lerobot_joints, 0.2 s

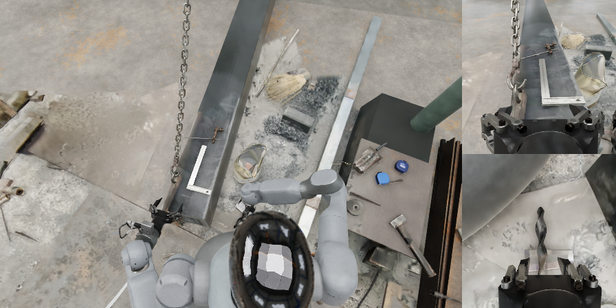R joints 7 75 -90 83 -1 -23 -47, 327 3 94, -6 6 -100, 63 77 1, 48. L joints 109 -80 -76 -136 -13 35 46, 303 337 404, 79 -21 -58, -27 -96 -1, 97. Camera 19 57 1546, 41 2 -91, 1 -100 -2
{"right_j1.pos": 7.0, "right_j2.pos": 74.8, "right_j3.pos": -90.1, "right_j4.pos": 82.7, "right_j5.pos": -1.3, "right_j6.pos": -22.9, "right_j7.pos": -47.4, "right_grip.pos": 50, "left_j1.pos": 109.2, "left_j2.pos": -80.1, "left_j3.pos": -75.7, "left_j4.pos": -136.2, "left_j5.pos": -13.4, "left_j6.pos": 34.9, "left_j7.pos": 45.8, "left_grip.pos": 100}

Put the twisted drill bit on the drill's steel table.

{"right_j1.pos": 4.0, "right_j2.pos": 76.9, "right_j3.pos": -91.0, "right_j4.pos": 77.9, "right_j5.pos": -2.0, "right_j6.pos": -21.2, "right_j7.pos": -45.7, "right_grip.pos": 50, "left_j1.pos": 109.2, "left_j2.pos": -80.1, "left_j3.pos": -75.7, "left_j4.pos": -136.2, "left_j5.pos": -13.4, "left_j6.pos": 34.9, "left_j7.pos": 45.8, "left_grip.pos": 100}
